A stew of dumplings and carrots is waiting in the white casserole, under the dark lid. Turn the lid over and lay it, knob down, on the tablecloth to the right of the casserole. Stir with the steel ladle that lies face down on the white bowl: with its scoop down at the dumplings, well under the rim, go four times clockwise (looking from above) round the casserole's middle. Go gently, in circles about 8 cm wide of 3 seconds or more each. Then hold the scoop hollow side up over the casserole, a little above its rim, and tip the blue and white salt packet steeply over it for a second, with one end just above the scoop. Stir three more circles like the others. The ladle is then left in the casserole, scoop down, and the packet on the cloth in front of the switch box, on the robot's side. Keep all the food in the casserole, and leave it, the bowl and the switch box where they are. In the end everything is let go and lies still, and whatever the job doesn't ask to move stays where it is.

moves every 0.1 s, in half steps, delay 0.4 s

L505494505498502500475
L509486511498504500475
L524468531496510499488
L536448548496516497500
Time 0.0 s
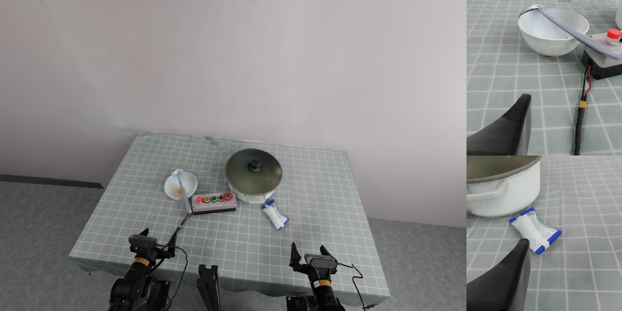C549 R574697320498529596599515497100 L444701331517539590598499482100

L550442560498518496500
L556446564500518498500
L558452563498518498500
L544464547500512498500
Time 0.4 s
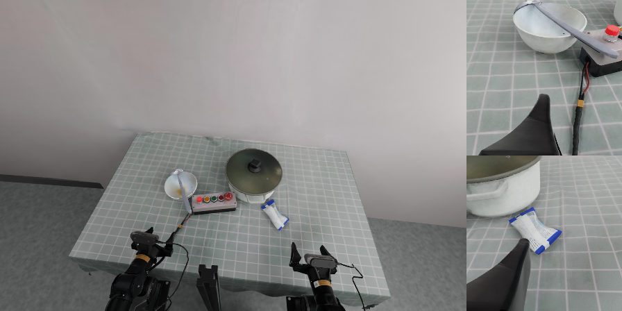C549 R574697320498529596599515497100 L447699335520544587597499478076

L546468547500510498500
L553472550498510498500
L564468559498512498500
L550472546500510498500
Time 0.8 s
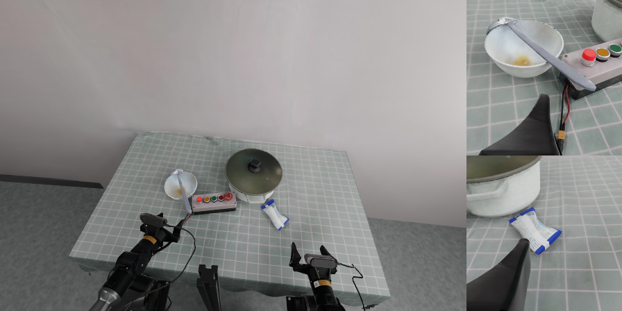C549 R574697320498529596599515497100 L455692344530546583595497468076

L552474546500508498500
L559476551498510498500
L570474558498510498500
L554478544500508498500
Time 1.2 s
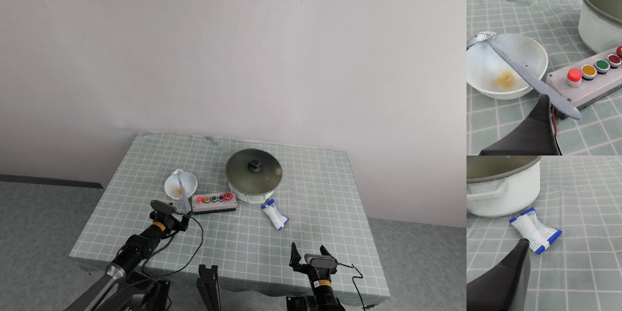C549 R574697320498529596599515497100 L463689352535549580592496462076

L556480543502508500500
L564480546500508500500
L575476553500510498500
L557480539502506498500
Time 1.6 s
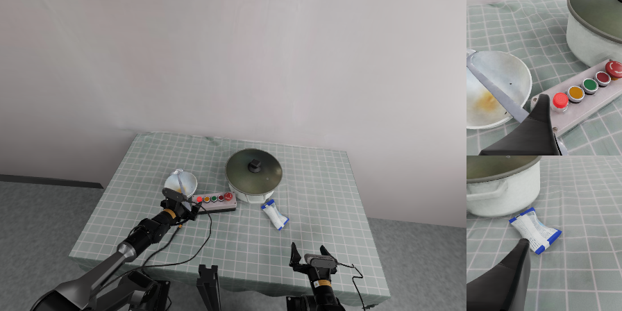C549 R574697320498529596599515497100 L472687360539552576590495457076

L559484537502506500500
L565486540500506500500
L576484547500506500500
L558490533
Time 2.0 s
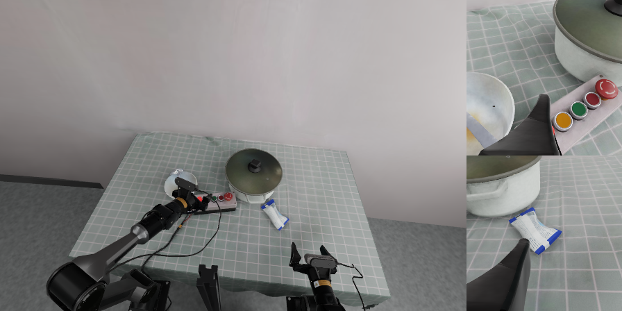C549 R574697320498529596599515497100 L481684367543552574588495452076

L558492531500504500500
L565492534
L576488541502504502500
L558492531
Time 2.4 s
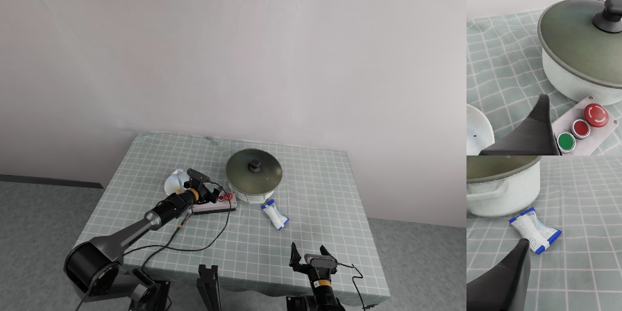C549 R574697320498529596599515497100 L492682374546552572586495449076

L558494531502504502500
L565496536
L576496541502504500500
L558496529
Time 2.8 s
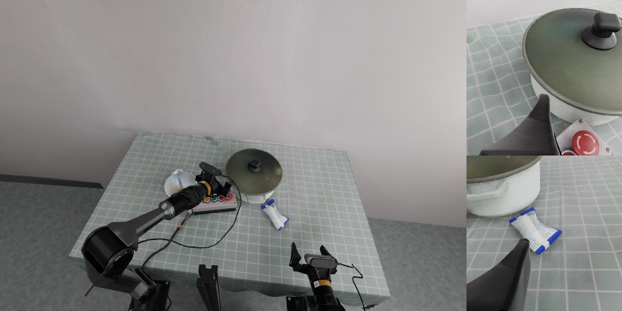C549 R574697320498529596599515497100 L502681380547552571585496447076

L556500529504502500500
L556504531
L558504533504502500500
L550504528
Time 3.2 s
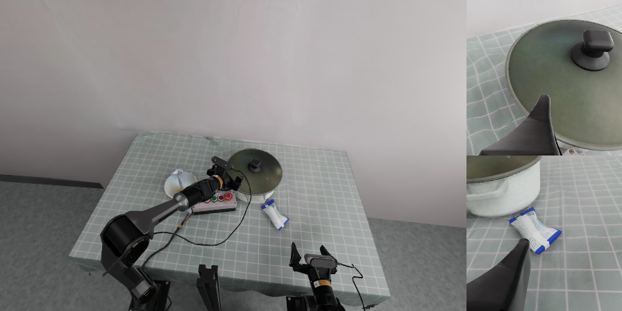C549 R574697320498529596599515497100 L512681386549551571583497445076

L534502518
L528502515
L526504513502500502500
L524504513
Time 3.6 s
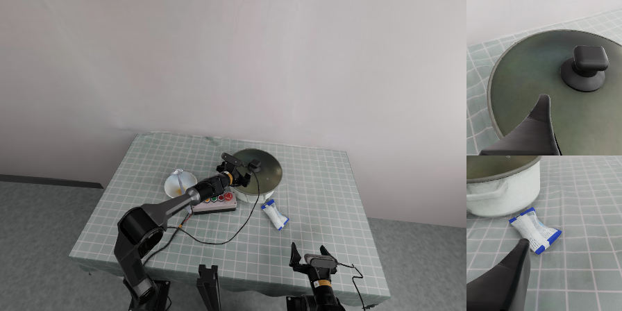C549 R574697320498529596599515497100 L521682392549550571583498444076

L521504509
L519502510
L519502510502500500500
L519502508
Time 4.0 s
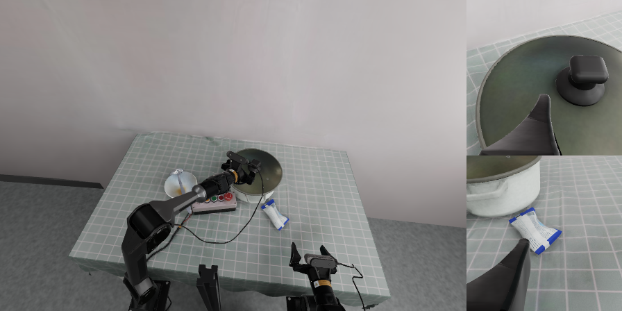C549 R574697320498529596599515497100 L524683394549550571583499444076

L519500508
L515498504
L510498501
L506498499
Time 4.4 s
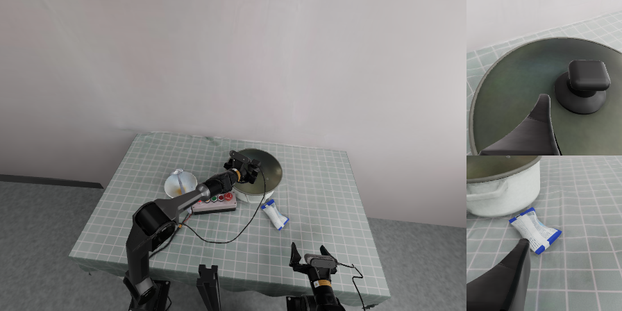C549 R574697320498529596599515497100 L526684396549549572583499444076

L506498497
L506498497
L506498497
L506498499
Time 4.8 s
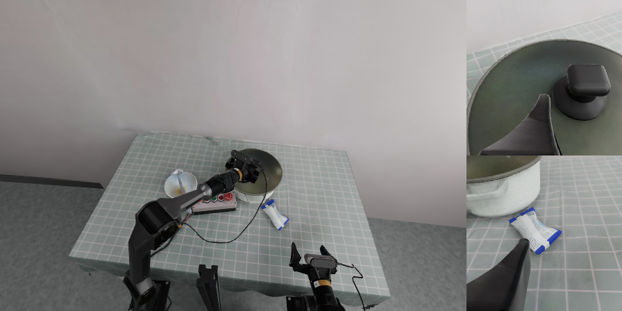C549 R574697320498529596599515497100 L528684397549549572583499444076

L504498500
hold
hold
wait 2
L503502506
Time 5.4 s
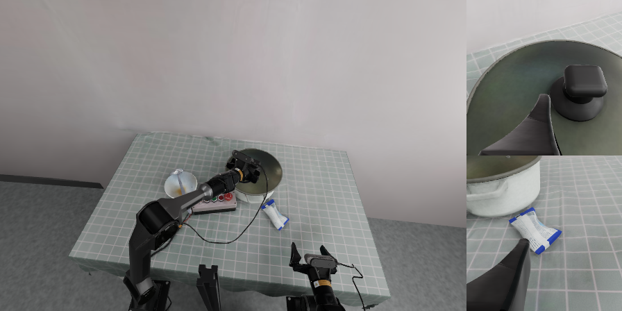C549 R574697320498529596599515497100 L528684397549549572583499444076

L507504511
L517512524
L522518534
L525526543
L526530547
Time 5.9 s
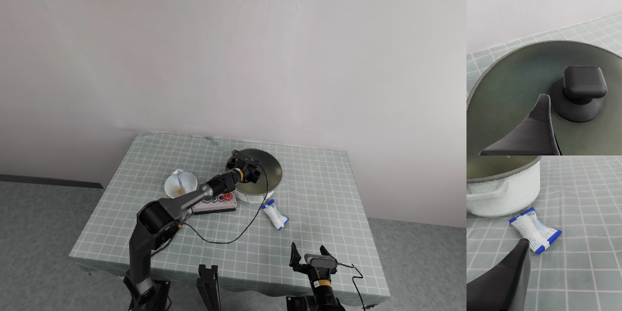C549 R574697320498529596599515497100 L529684397549549572583499444076

L519526542
L510522535500500500500
L501512524
L496504515
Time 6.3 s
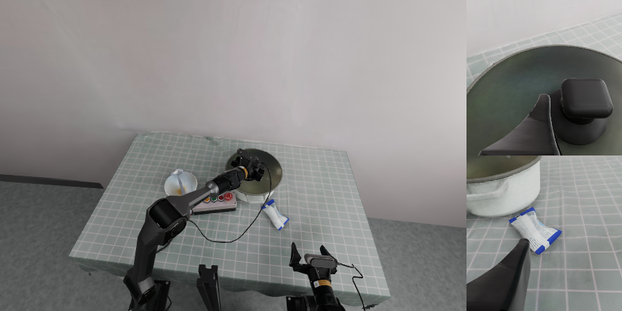C549 R574697320498529596599515497100 L535688403550549571582499443076

L497498508502498498480
L497496506502498498480
L495496507500500496491
L497496504
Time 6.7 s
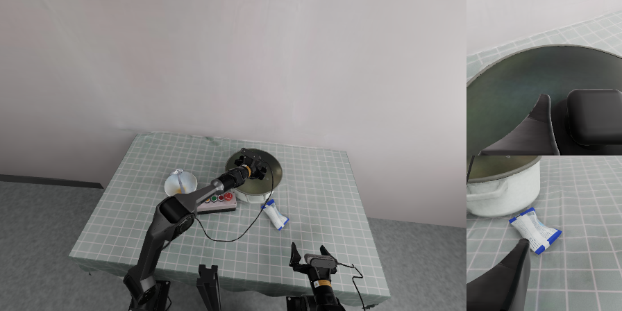C549 R574697320498529596599515497100 L537692407550550571582500443076

L499496504
L499494504
L500496502502500498464
L500498502502500498464
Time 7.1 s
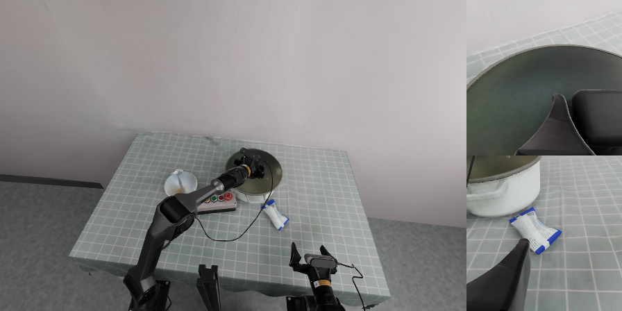C549 R574697320498529596599515497100 L537692407550550571582500443057

L502498500500500498479
L500498498500500500480
L500498498500500500480
L500498500500500500480
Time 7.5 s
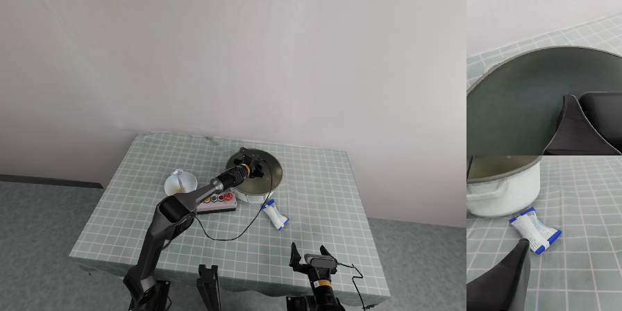C549 R574697320498529596599515497100 L536691408550549572582500443041

hold
hold
L500490500
L500480502502498500490
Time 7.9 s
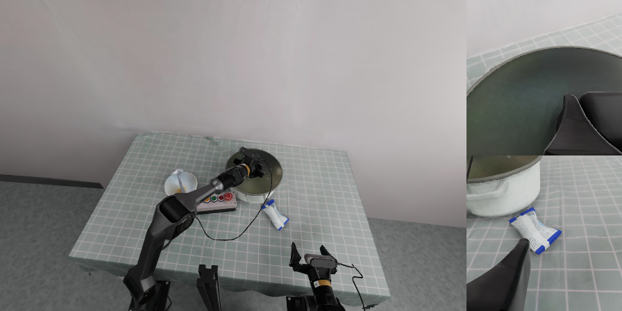C549 R574697320498529596599515497100 L536691408550549572582500443041

L498456502
L499432504506498499490
L502408502512504501490
L508386501520510502490
L514374502533518504490
L517364504543522507490
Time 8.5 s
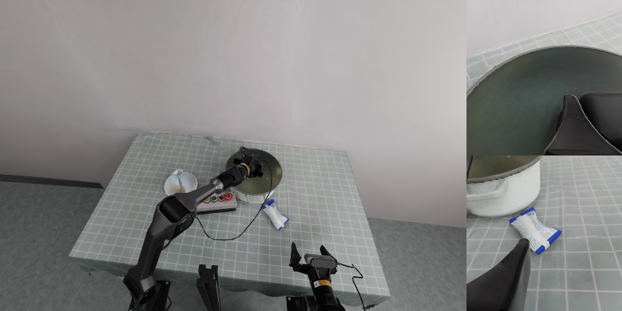C549 R574697320498529596599516497100 L535691408548551571583501444041

L517366506550524510490
L519368508554526510490
L523372509556526509490
L525372509560526509490
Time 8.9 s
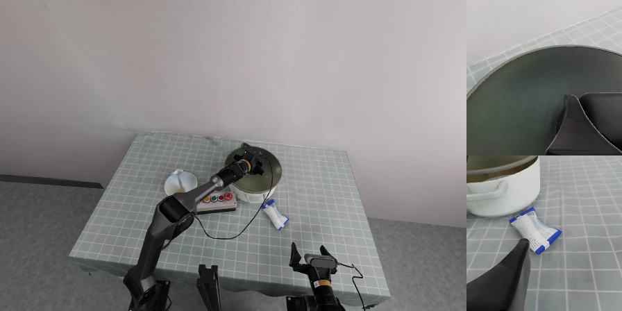C549 R574697320498529596599516497100 L536685409548551571579511439041

L526376511560526509490
L526384511560526511490
L526392511560524513490
L527394507560522511490
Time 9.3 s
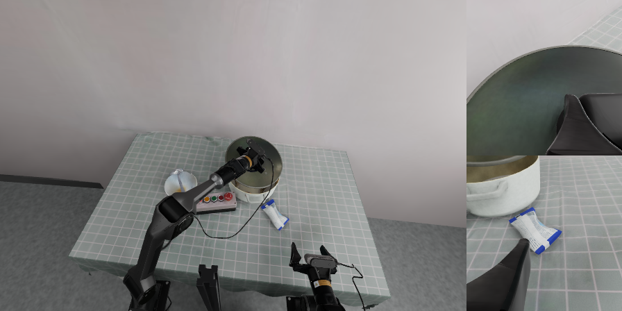C549 R574697320498529596599516497100 L538677410553543574568531433040

L527394507562522509490
L527394505564522510490
L529392503566522512490
L528394501566522512490
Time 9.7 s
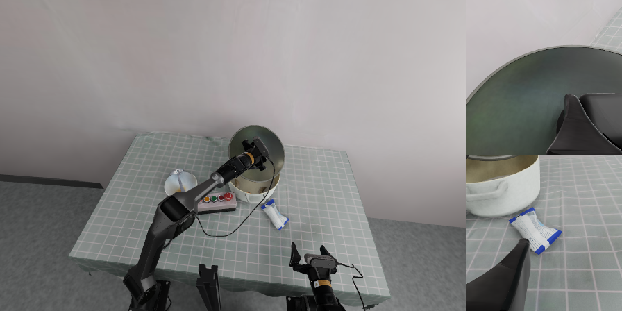C549 R574697320498529596599516497100 L542673412558533574554553435040

L526394497566520510490
L526396495566520510490
R500498500 L525398491568518510490
R500494502500500502500 L527398489568516510490
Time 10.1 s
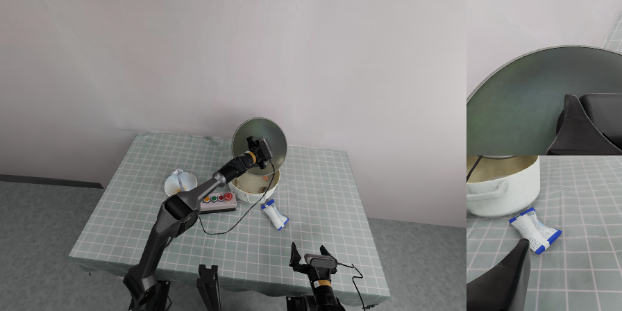C549 R574697320498529596599516497100 L546670415563522574540573444040

R501476506497502508500 L525398487569514508490
R501458512496506517500 L522398483567514508490
R503436522495508523470 L522398479567514506490
R502426530492510529470 L521396477565514504490
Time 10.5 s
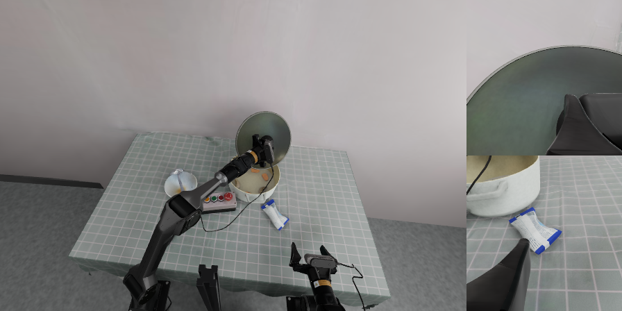C549 R574697320498529596599516497100 L550669416568512572525589461040

R503440528493510527484 L515398478556510499490
R504442532492512529500 L513398476556510499490
R503440538488512534500 L513400474559510501490
R502446534490510530500 L511400474552508498490
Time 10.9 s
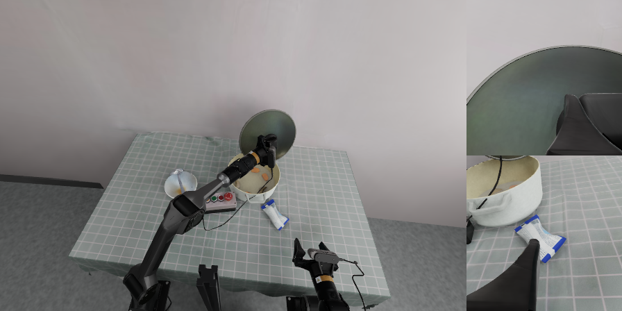C549 R574688322498531595596526494072 L554668417573503569514597481040

R501442538490510531500 L511400472554508499490
R499440544488512534500 L512400470559508501490
R501446540490512530500 L512400468554510499490
R499444542490512530500 L512402466556510499490
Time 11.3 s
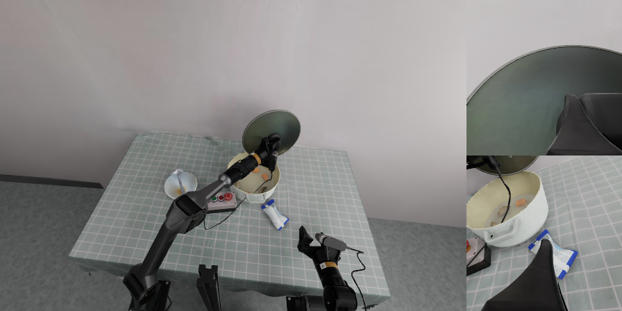C549 R574678327498535594590542486071 L557668416576496565506600498040

R499442544490512530500 L512402464556510499490
R499442544489512528500 L510402467556508497490
R500438546491512527500 L508404465556508497490
R498436547491512527500 L507404463556508497490
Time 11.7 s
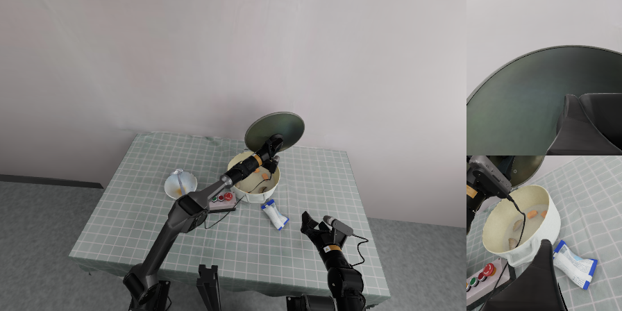C549 R574668334497539592580557479071 L559667415578491561499599515040

R498436547491512527500 L507406463556508497490
R498434549491512527500 L509406461556506497490
R498434549491512527500 L507406461556506497490
R498434549491512527500 L507408459554506497490
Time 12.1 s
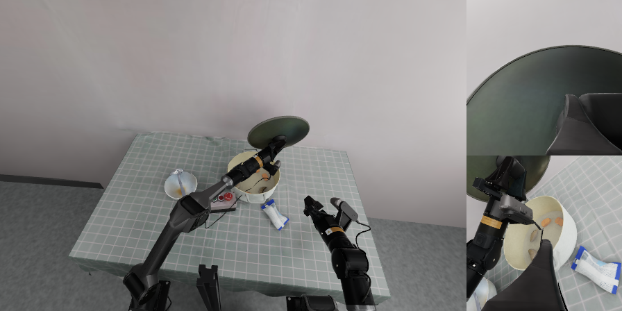C549 R573657341496543590567569471071 L562667413581485556494594533040

R496434549492512529500 L509408457556508499490
R496434551490512531500 L510410454558508499490
R495444545492510529500 L509410457554508497490
R493452543490510530500 L507410455554508495490
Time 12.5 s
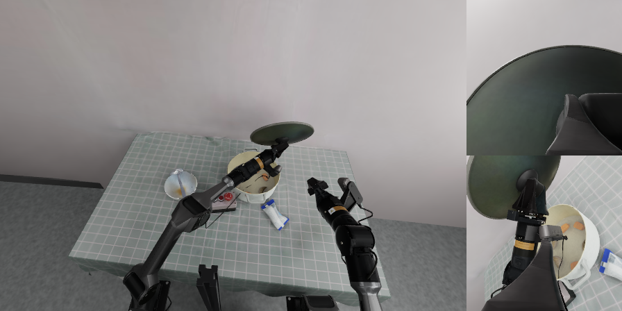C549 R573645349494545589552577464071 L564667411584481551490586549040

R495462541490512530500 L505412457552508496490
R496464535491512527500 L503414457550506496490
R497476527493508521500 L501414462541506493490
R497484525492508519500 L500416464541506493490
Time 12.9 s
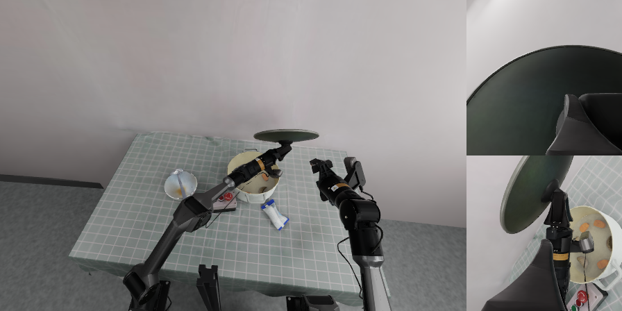C549 R572635357492548587537583458071 L566667409587477544486575565040

R497490523492508519500 L500416464539506491490
R499492522492508517500 L498416464539506493490
R498494520492506515500 L496416466537504491490
R498494518494506513500 L496416468535504490490
